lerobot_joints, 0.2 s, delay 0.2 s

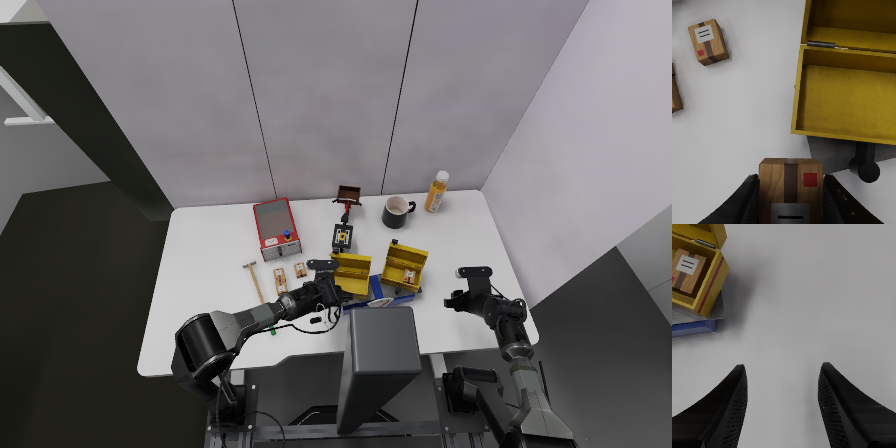R joints -8 52 -30 5 44 -14, 212 -324 176, 51 2 -86, 3 -100 -1, 40. L joints -60 95 -65 23 53 -66, 240 45 152, 36 -4 -93, -9 -100 1, 34. Camera -127 34 1072, 55 -3 -84, -5 -100 0
{"right_j1.pos": -7.6, "right_j2.pos": 51.9, "right_j3.pos": -30.2, "right_j4.pos": 5.4, "right_j5.pos": 43.6, "right_j6.pos": -13.6, "right_grip.pos": 41, "left_j1.pos": -59.7, "left_j2.pos": 95.3, "left_j3.pos": -64.9, "left_j4.pos": 22.7, "left_j5.pos": 53.2, "left_j6.pos": -65.6, "left_grip.pos": 34}

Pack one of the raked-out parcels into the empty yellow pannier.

{"right_j1.pos": -7.6, "right_j2.pos": 51.9, "right_j3.pos": -30.2, "right_j4.pos": 5.4, "right_j5.pos": 43.5, "right_j6.pos": -13.6, "right_grip.pos": 40, "left_j1.pos": -59.8, "left_j2.pos": 105.1, "left_j3.pos": -80.0, "left_j4.pos": 20.6, "left_j5.pos": 57.4, "left_j6.pos": -60.0, "left_grip.pos": 30}
